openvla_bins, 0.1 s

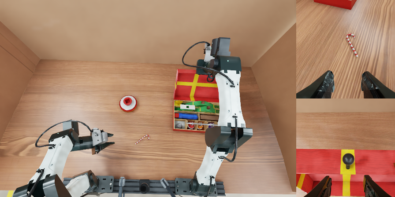R 275 -151 749, 4 -14 99, 100 6 -3, 37. L -177 198 719, 84 2 55, 26 86 -44, 27. Camera 862, -1 -45 -89

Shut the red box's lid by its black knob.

129 128 131 127 128 128 103 128 128 128 128 128 128 72
